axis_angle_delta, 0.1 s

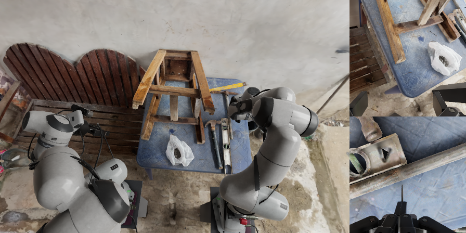R 553 -411 55, 0 -4 -100, 95 -32 1, 2. L 274 380 360, 28 -49 -83, -42 -83 35, 88. Camera -90 3 1292, 45 2 -89, 8 -100 2

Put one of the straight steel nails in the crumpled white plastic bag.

right position: -3.9 3.0 2.7; rotation: -0.08 -0.17 -0.98 5.5; gripper: 0.0
left position: 0.0 0.0 0.0; rotation: 0.85 0.48 -0.21 0.1
